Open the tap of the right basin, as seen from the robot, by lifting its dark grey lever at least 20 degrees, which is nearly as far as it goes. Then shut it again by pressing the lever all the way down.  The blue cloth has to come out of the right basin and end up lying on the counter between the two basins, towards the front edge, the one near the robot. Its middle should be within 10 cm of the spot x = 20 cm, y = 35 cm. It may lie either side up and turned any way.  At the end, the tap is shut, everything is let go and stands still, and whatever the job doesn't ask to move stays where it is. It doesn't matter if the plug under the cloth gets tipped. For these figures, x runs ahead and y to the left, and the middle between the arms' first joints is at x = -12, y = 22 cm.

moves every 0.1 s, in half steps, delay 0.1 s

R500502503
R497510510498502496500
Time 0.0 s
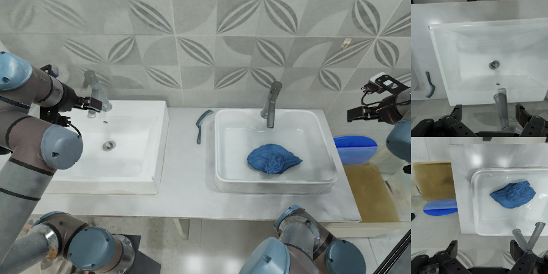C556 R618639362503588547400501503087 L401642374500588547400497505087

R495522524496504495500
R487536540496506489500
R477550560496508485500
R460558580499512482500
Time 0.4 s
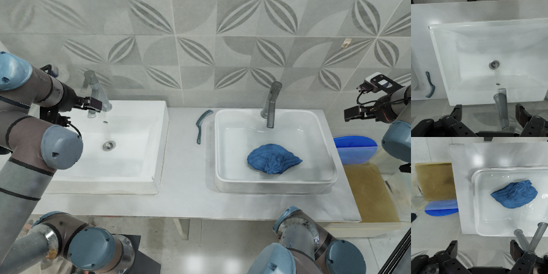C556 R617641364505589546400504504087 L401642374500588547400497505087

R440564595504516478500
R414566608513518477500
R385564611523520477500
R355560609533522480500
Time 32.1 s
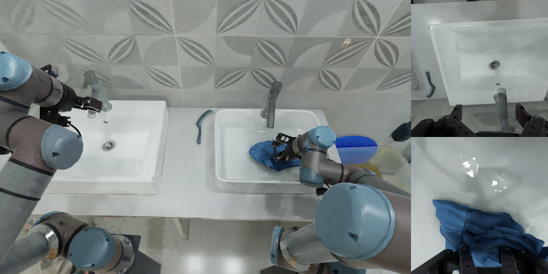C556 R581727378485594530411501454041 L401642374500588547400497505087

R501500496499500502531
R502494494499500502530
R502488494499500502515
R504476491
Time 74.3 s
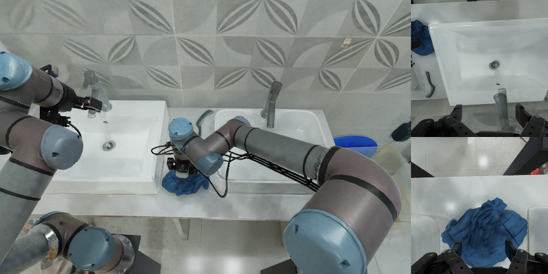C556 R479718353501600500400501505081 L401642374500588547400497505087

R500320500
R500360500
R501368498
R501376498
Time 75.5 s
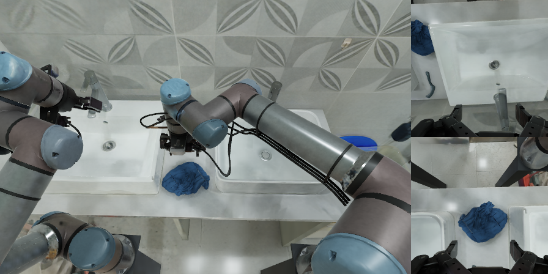C556 R479680353500600500400500505087 L401642374500588547400497505087

R500494500
hold
hold
hold
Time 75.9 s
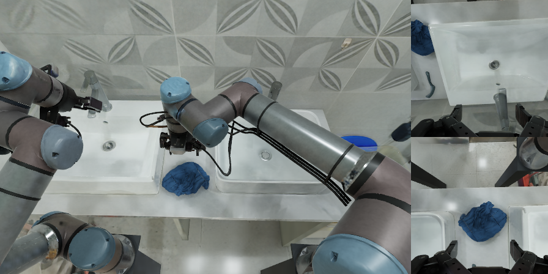C556 R479679353500600500400500505087 L401642374500588547400497505087

hold
hold
hold
hold
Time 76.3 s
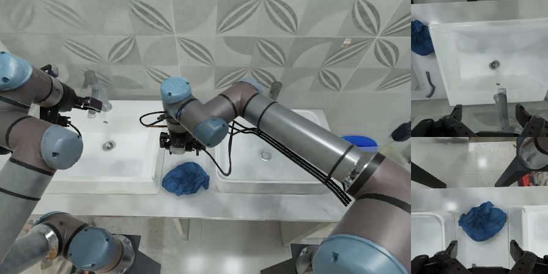C556 R479679353500600500400500505087 L401642374500588547400497505087

hold
hold
hold
hold
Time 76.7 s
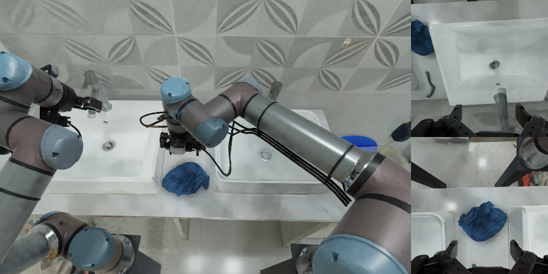C556 R479679353500600500400500505087 L401642374500588547400497505087

hold
hold
hold
hold
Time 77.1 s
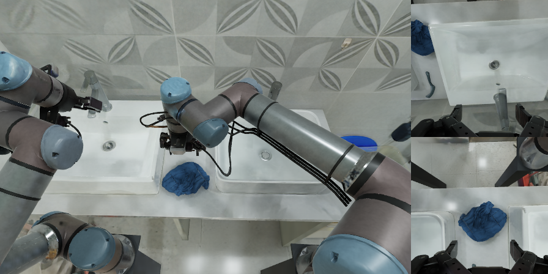C556 R479679353500600500400500505087 L401642374500588547400497505087

done
